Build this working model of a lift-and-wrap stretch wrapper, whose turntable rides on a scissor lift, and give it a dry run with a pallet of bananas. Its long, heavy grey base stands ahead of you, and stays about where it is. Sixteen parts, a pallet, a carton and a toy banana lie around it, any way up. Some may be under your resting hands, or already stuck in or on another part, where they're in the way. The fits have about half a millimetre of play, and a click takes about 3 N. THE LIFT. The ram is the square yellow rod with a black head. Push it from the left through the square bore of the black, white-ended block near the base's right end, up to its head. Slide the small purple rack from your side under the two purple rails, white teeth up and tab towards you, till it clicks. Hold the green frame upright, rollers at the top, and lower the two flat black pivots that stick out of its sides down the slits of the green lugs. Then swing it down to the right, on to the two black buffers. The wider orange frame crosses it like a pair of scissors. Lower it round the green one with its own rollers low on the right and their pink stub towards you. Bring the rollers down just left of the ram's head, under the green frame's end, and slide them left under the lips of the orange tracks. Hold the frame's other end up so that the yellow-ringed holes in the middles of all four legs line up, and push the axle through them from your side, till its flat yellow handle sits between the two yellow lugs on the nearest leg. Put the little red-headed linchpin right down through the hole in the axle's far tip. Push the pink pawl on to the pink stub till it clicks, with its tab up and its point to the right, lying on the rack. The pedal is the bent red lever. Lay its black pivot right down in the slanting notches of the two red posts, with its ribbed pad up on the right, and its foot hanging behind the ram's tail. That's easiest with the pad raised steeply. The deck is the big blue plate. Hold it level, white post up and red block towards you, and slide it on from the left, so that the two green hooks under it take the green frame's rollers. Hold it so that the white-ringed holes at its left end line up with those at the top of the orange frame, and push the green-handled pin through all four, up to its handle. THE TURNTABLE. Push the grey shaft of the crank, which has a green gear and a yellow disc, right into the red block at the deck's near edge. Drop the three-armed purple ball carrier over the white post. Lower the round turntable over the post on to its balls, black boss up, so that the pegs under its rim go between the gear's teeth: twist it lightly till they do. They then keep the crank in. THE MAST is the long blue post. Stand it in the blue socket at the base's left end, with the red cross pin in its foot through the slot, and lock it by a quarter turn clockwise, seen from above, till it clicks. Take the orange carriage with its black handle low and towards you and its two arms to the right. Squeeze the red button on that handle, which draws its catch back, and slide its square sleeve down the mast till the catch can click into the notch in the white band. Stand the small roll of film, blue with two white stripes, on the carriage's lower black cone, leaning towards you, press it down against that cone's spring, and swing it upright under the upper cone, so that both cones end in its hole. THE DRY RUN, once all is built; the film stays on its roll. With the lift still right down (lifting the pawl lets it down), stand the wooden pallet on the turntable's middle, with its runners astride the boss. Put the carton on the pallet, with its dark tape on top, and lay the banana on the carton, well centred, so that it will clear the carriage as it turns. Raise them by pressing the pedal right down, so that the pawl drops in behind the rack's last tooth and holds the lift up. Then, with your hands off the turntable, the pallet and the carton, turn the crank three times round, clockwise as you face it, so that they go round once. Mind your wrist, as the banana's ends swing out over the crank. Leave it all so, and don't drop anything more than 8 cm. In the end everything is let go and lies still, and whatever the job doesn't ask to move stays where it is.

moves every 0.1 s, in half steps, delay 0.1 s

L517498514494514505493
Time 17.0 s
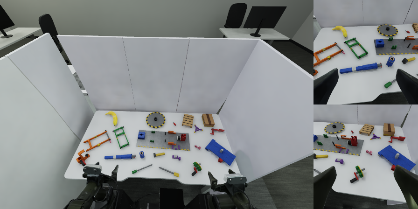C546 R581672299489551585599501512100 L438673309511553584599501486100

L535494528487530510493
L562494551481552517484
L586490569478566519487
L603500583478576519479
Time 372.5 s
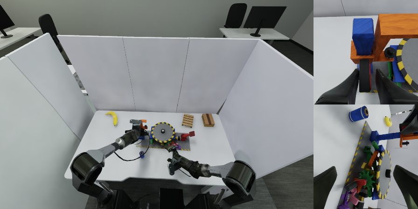C546 R519705337438551560478415549099 L472696374506577563599501490028

L488500499
L490498498
L493498499
L495498498
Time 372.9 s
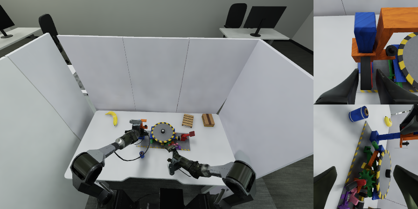C546 R519705337438551560478415549099 L471696374505578563600501490029

L495498498
hold
hold
hold
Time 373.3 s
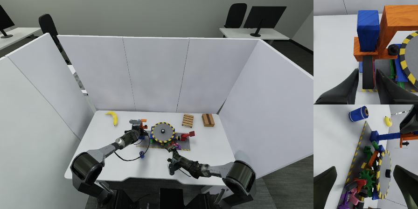C546 R519705337438551560478415549099 L470696374504578562600502491029

hold
L503480501
L504464500
L505450502
L508442503
L508450507501500497489
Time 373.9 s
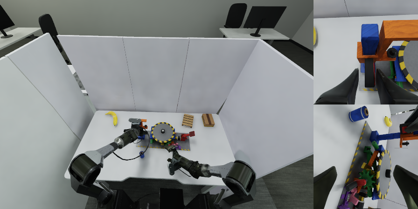C546 R519705337438551560478415549099 L470692374503578562600503492029

L504462509499500498489
L504478514499500498482
L505490515499500498488
L504496514501500497495
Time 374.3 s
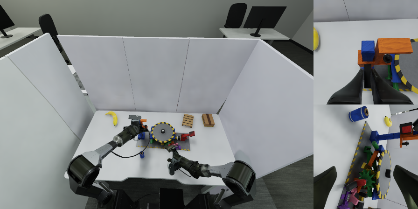C546 R519705337438551560478415549099 L470686375504578562600502491008

L505502511
L505504506
L507502506
L509502505
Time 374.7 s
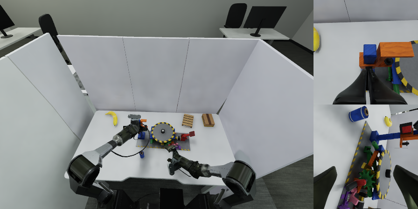C546 R519705337438551560478415549099 L470686376503578562600502492003

L509502505
L509502505
L507500506
L506498504
L503498503
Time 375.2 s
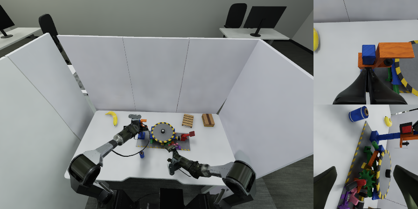C546 R519705337438551560478415549099 L470686376504578562600502492003

hold
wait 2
L500504500
L500508500
L500512500
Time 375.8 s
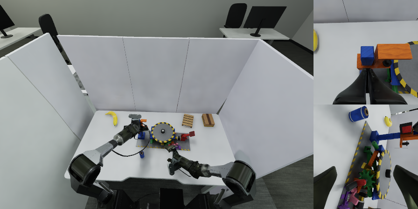C546 R519705337438551560478415549099 L471686377505578562600501491003

L499514498
L497518497
L496518495
L496518495
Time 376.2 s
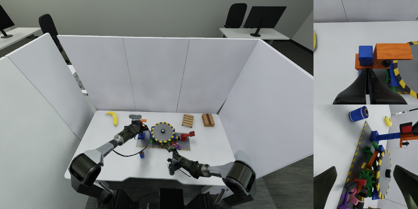C546 R519705337438551560478415549099 L471687377505578563600500491003

L498518495
L495522494
L494524492
L494522492
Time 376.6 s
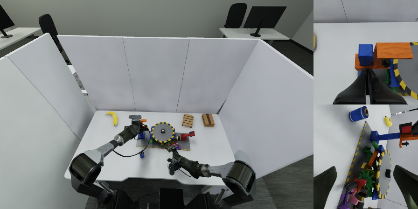C546 R519705337438551560478415549099 L471688377506577564600500491003

L494520492496500506500
L496512495
L496512495
L495512494
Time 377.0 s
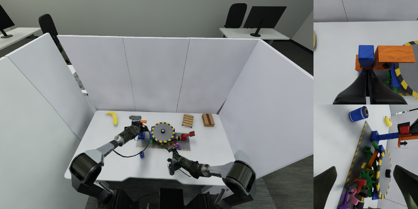C546 R519705337438551560478415549099 L471689377505577563600500492003

L495512494
L495512494
L496510495
L496510495
L496510495
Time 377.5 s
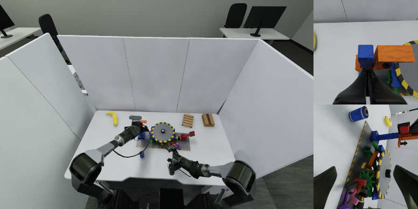C546 R519705337438551560478415549099 L471689377505577564600501491003

L496510495
L496508495
L500500500500500500500
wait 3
R488504499491504510500 L498488486
R474506496481510522500 L496476471
R454510494467516539500 L484476465504514509500
R439516492457522550500 L476476465510528517500
R432520489449524558500 L468480468518548531500
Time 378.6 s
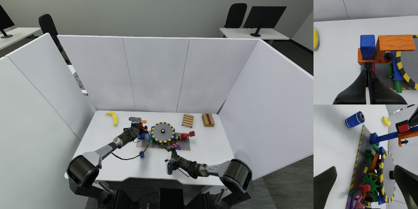C546 R515706337435549558492420559099 L469689372504578562599506487003

R430520485446524559500 L470482472525562537500
R428524486444524560492 L469488470530570543500
R424526488441524559492 L475486469533574544500
R421534494443522558477 L487482482533568535513
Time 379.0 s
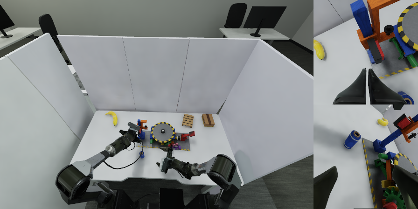C546 R502710335428544554528447580091 L462693363508575566583531454003

R419536499445520558481 L492482493532558527513
R425540505451518552471 L495482504530540508529
R430540505455516546480 L497482512527526492522
R443536504464512538489 L500480515524516480533
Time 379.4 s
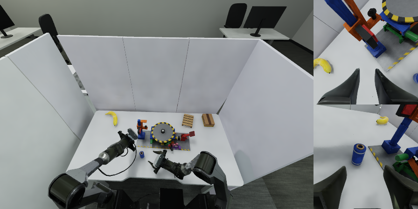C546 R492717336423538552547479586059 L458696361515571569566545439030

R452534502470508531500 L503478516523510474523
R472522501482504519500 L500478515528512479523
R485512500491502510500 L497478519531514486512
R492504497 L498478525538528507506
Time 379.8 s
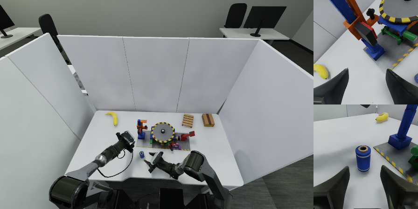C546 R486722337421534551554500584053 L457698360526564572565543438066

R496502495 L500476530543542527500
R496502495 L504478538550554539500
R496502495 L506482543554560546500
R498504495 L506482539549552537500
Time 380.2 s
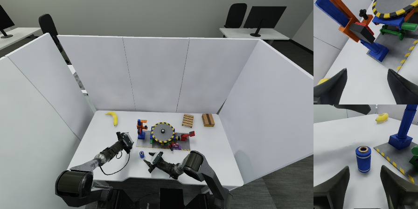C546 R485722337420533551554501584053 L456700363534556575544561434069

R498502496 L506478532544542529500
L505472526531524515500
L505468520522512505500
L504466518515506500500
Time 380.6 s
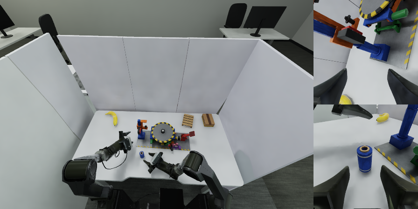C546 R485722336420533551554501584053 L456703365542551575519576437069

L502466519514502498500
L504466518514502498500
L504466518514502496500
L501470517512500497500
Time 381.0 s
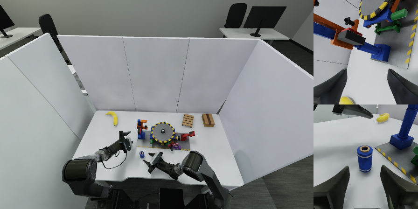C546 R485722336420533551554501584053 L456702366543550575517577439069

L499478513508500499500
L499486507
L499492503
L500494500
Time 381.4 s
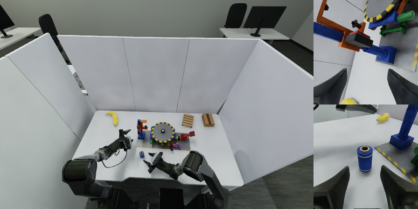C546 R485722336420533551554501584053 L456699367544547577518579441069

hold
hold
hold
hold
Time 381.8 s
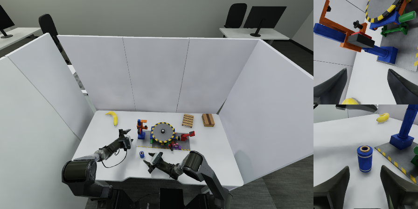C546 R485722336420533551554501584053 L456698368544546577518580442069

hold
R483506510
R471510518
R467510519
R472514517499500498500
R478516514
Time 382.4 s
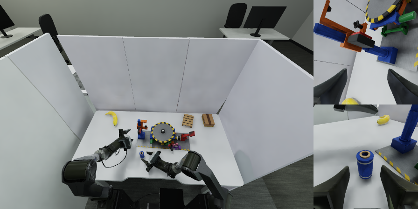C546 R481722339420531551554501584053 L456698368544546577518580442069

R480516513
R487514510
R489512509
R489512509
